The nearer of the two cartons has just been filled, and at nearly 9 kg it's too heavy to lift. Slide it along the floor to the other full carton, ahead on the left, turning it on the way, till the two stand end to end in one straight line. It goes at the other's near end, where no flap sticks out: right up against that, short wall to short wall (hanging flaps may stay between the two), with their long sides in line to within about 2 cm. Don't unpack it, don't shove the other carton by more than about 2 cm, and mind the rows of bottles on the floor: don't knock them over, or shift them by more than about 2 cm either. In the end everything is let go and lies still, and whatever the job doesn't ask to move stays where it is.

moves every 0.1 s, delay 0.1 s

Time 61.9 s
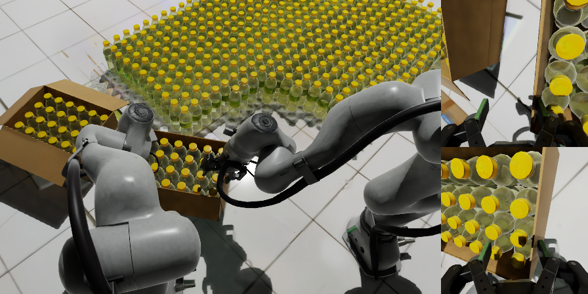C555 R498753391462592503591538487080e619635365 L414750400459591507589542484080e466639291

R467485501496498508500 L468498508500503502500
R467485501496499509500 L468498508500503502500
R467485501496499509500 L468498508500503503500
R466485501496499509500 L467498509500503503500
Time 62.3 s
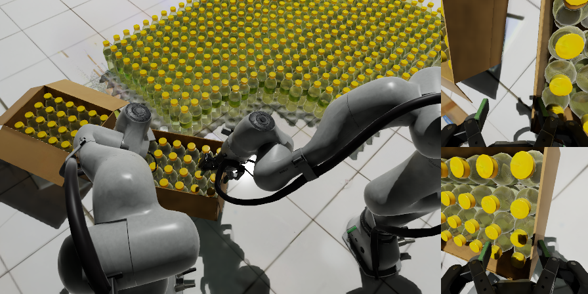C555 R497753391462592502591538487080e618635369 L412750400459591508589542483080e465638292

R466485501496498509500 L467498509500503503500
R466486501496498509500 L467499509500503502500
R466486501496498509500 L467498509500503502500e487492518
R466486501496499508500 L467498509500503502500e486492518
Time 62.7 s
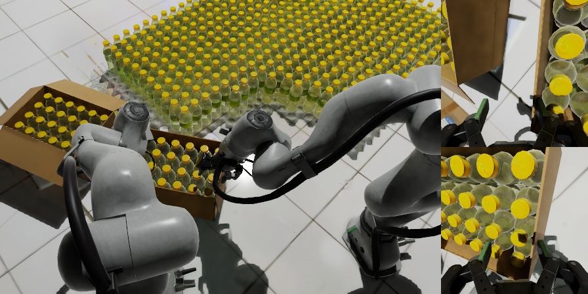C555 R495752391461592500591538487080e618636371 L411750401459591508589542482080e465638294

R500500500500500500500 L500500500500500500500
hold
hold
hold
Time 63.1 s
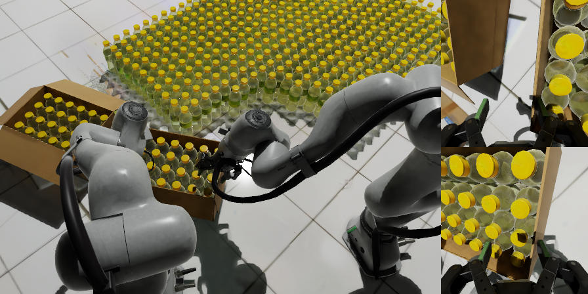C555 R495752391462592500592538487080e618636371 L410750401459591508589541483080e464638294

hold
Le504500501
Le506500502
hold
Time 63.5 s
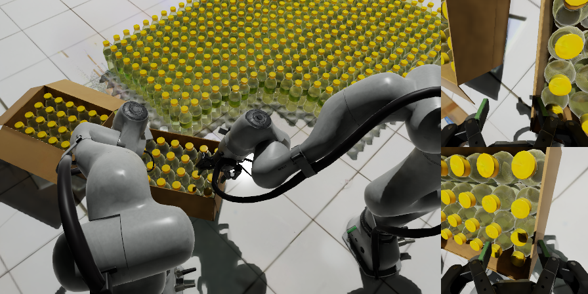C555 R495752391462592500591538487080e618636371 L411750401459591508589542483080e463638294

hold
hold
hold
hold
